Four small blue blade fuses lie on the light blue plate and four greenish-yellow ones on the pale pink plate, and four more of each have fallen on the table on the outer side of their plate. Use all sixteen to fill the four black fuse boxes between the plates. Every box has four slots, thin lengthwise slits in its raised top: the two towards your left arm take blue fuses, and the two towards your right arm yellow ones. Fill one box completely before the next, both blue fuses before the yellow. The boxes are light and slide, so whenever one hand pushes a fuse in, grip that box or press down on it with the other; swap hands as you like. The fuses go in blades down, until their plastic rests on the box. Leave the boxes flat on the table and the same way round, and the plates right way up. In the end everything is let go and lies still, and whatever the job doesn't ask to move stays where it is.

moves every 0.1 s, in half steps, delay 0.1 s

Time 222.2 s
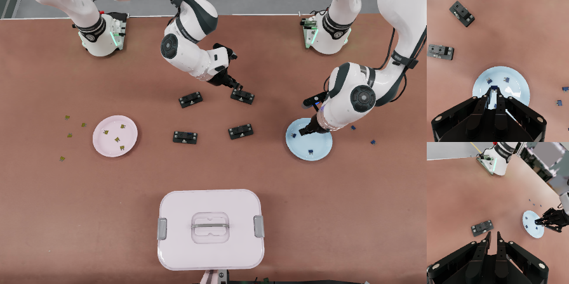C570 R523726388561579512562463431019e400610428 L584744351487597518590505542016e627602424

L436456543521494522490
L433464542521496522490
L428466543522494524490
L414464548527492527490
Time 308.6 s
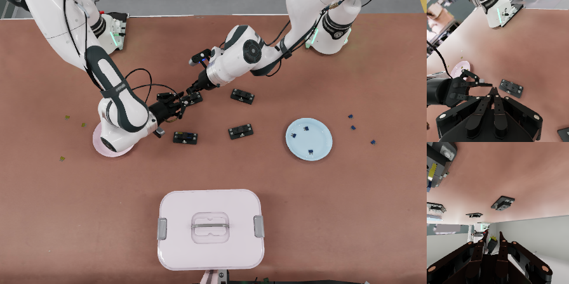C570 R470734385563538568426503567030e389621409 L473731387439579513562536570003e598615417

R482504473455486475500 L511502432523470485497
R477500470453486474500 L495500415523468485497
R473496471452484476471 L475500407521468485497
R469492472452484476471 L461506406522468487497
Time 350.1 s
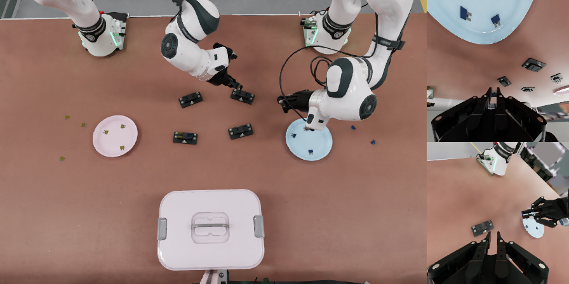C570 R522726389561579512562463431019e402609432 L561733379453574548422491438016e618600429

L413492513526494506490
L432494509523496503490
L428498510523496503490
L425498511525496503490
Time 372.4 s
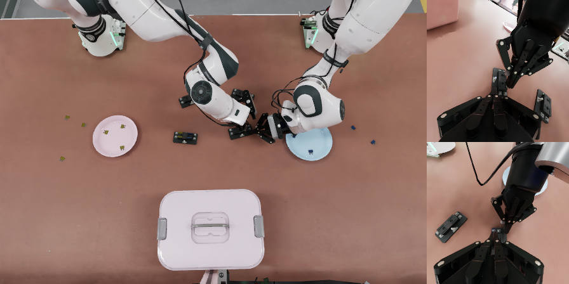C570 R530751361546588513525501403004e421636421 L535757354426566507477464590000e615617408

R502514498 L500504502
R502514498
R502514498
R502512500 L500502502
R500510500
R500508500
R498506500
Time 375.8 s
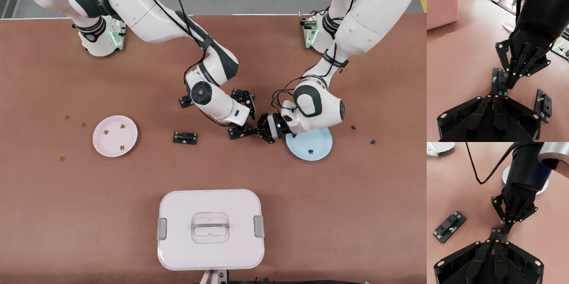C570 R531752361546588512525501403004e421637421 L535757354426566507477465591000e615617408

R498476498
R498478498
R500480498
R502482498
R502482500
R502480500
R502480500
R502480500
R502480500
R502480500
R500482500
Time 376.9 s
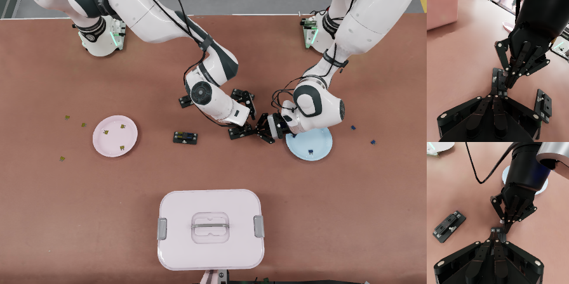C570 R530752360546588512525500403004e421637420 L534757354426566507477465591000e615617408

R498484502
R497488505
R495490505
R495490505
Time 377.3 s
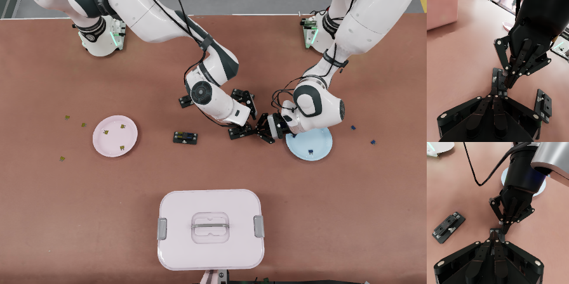C570 R531751360547588512525500403004e421637420 L534757354426566507477465591000e615617408

R495490505
R495490505
R495492505
R495492505
R495496503
R493498504
R493500504
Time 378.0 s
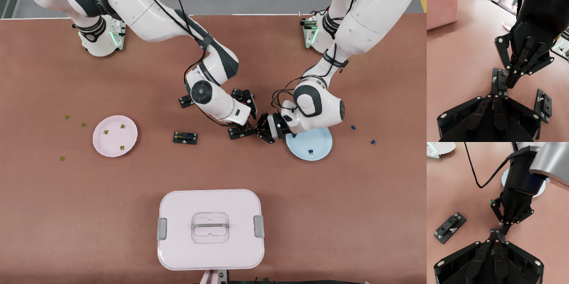C570 R531750360547588512526500403004e421636421 L534757354426566507477465591000e615617408

R493500504
R493500504
R493500504
R493500504
R495500503
R494500501
R495500503
R495500503
R494504501 L500502500
R494508501 L498502500
R494508501
R494510501
R496510501
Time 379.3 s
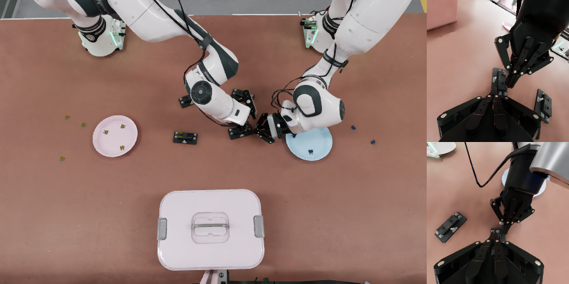C570 R531750360546588513526500403004e421636421 L534757354426567507477465591000e615617408

R498510500
R498510500
R500512500
R500512500
R500512500
R502512498
R502514498
R502514498
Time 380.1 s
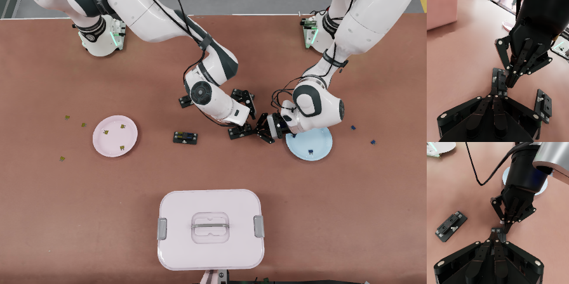C570 R530751361545588513526501403004e421636420 L534757354426567507477465591000e615617408

R502514498
R503514497
R503514497
R503514497
R503514497
R503514497
R502514500
R502512500
R502510500
R505508497
R509508494
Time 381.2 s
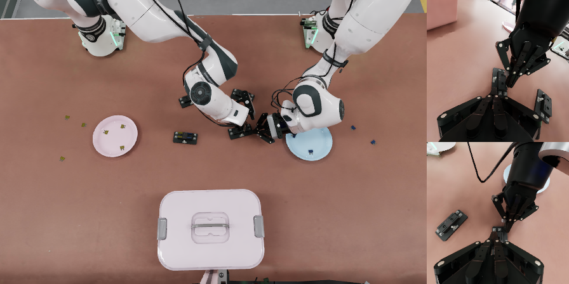C570 R529752361545588513525501403004e421636420 L534757354426567507477465591000e615617408

R510508492
R512510489
R510512492
R510514492
R510516492
R510518492
R510518492
R510516492
R510516492
R510516492
R510516492
R510516492
R510516492
R508516492
R509516494
R507516494
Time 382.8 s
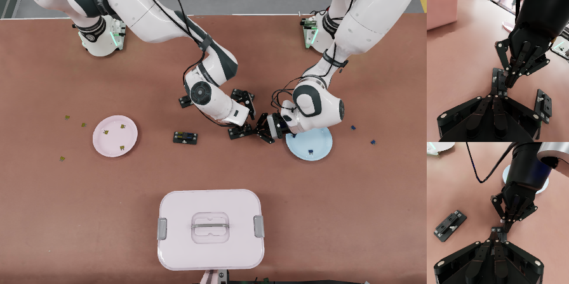C570 R530753361546588512525501403004e421636420 L534757354426567507477465591000e615617408

R507508496
R507504496
R507504496
R507504496
R507504496
R507502496
R507502496
R507502496
R507502496
R505502497
R505502497
R504498499500498500522
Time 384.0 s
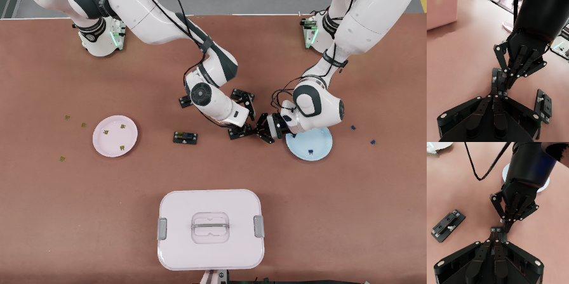C570 R530754360546588512525501403004e422638420 L534757354426567507477465591000e615617408

R502494502500498500522
R502494502500498500522
R502490502500498500509
R502480502 L500498500
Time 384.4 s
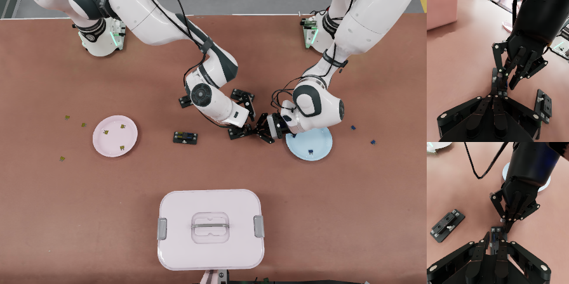C570 R530755360545588512525501403026e422638420 L534757354426567507477465591000e615617408

R502474502 L498494500
R499464504 L498486500
R495454507 L500478500
R488440511 L508468506
R483426516 L517456513
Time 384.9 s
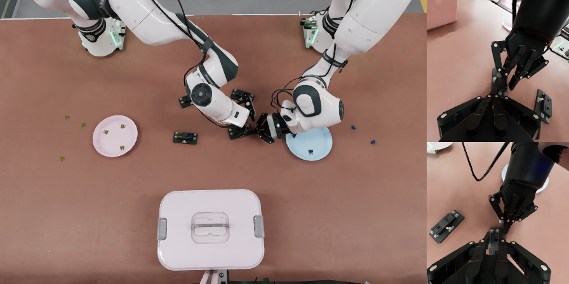C570 R530754360546588512525500403026e422638420 L534757354426567507477465591000e615617408

R482424518500496500500 L529442518
R478430521500492500500 L538428524
R474436528498488498493 L542416521
R470438531495482495493 L543408519
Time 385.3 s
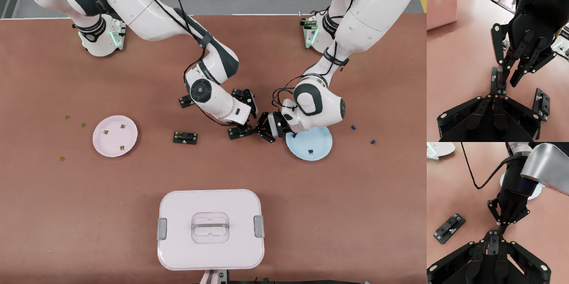C570 R532746359548587511526498403025e420634421 L536755355426567507477465591000e616614410

R468434540492478494493 L559402516502498491535
R465426547490476492500 L577402515504498483535
R465428553490478494500 L596408517503498477534
R464432559490480494500 L607416521503498477522
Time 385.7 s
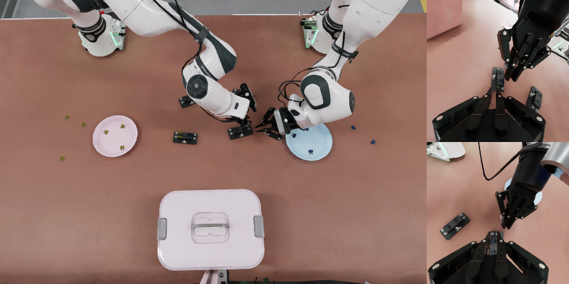C570 R531741362550586512535492407019e417630421 L543747354430571506473466590025e617608417

R464438559490484494500 L610426525503498477510
R464446559492484494500 L615438528503498479500
R462452560492486494500 L615446528504498481500
R462454560494486493500 L617452527504498481500
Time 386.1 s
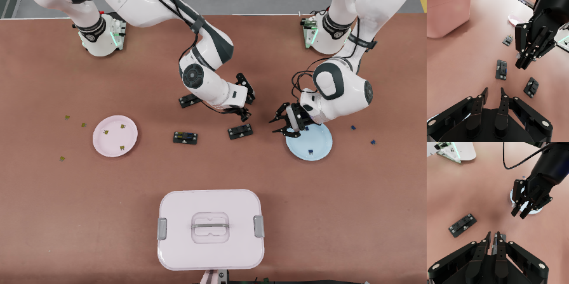C570 R530736367552585512542486411019e414624423 L557742354438579505468470590035e620602426

R464458551497490495500 L594456526505498485500
R464460551497490495500 L592460527505498485500
R465460553495490495500 L596462526504498483500
R464460557492488494500 L606464525504498481500
